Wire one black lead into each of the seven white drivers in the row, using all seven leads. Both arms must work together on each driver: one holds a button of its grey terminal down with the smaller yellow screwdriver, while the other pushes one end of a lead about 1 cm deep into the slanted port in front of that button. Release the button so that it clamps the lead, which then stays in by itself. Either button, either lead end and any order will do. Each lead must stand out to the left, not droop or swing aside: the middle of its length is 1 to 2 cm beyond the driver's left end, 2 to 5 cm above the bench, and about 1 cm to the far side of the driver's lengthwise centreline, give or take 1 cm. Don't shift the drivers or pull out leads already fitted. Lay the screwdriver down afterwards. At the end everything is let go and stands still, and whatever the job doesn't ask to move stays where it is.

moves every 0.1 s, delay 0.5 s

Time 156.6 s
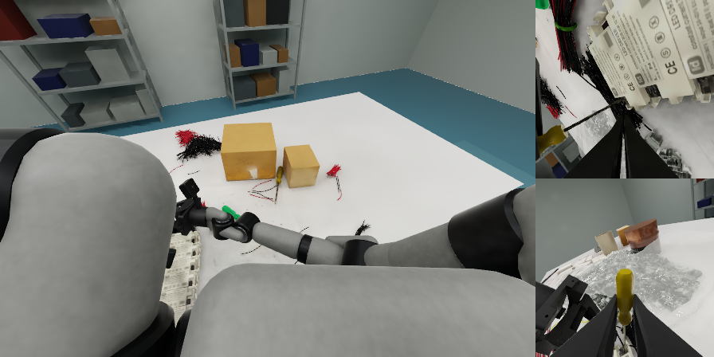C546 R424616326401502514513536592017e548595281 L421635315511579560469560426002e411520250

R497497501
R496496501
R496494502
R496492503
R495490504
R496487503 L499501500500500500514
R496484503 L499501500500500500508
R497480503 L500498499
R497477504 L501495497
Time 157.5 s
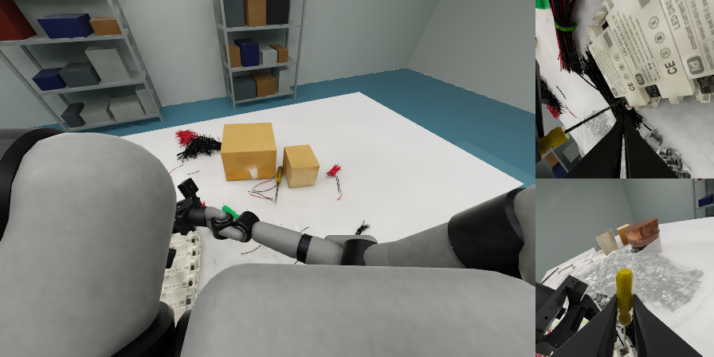C546 R423616325401503513513536592017e548594281 L421635315511579560469560426002e411520250

R496471503501500503490 L502491495
R496468504501500504490 L502490494
R496471504502501504490 L501490497
R496476504502501504490 L500491499
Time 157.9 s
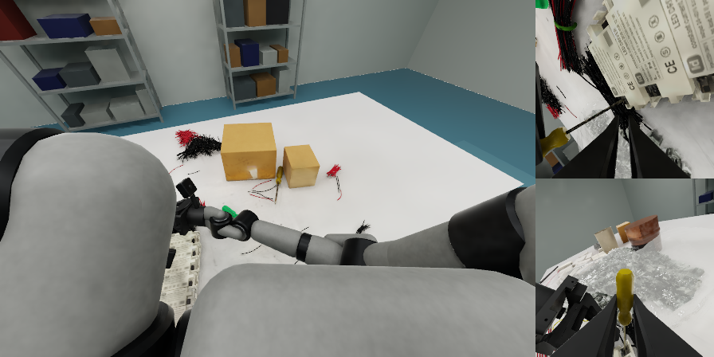C546 R423616325401505513514537592017e548594282 L421635315511579560469560426010e411519249

R496482503501501503490 L501493499
R496482504501501504490 L501494499
R496480503501501504490 L501494499
R496479503501501504490 L501494499
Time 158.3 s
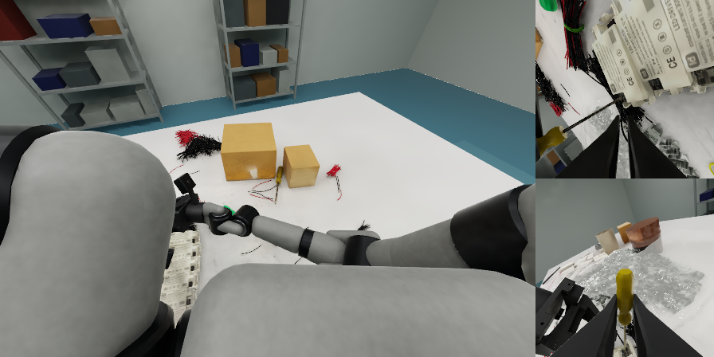C546 R423612325401506512514537592017e550593283 L421631313510579560469560426009e412516247

R496480504501501504490 L500495500
R497483504502500503490 L501498500
R497484504502500503490
R496483503501501504490
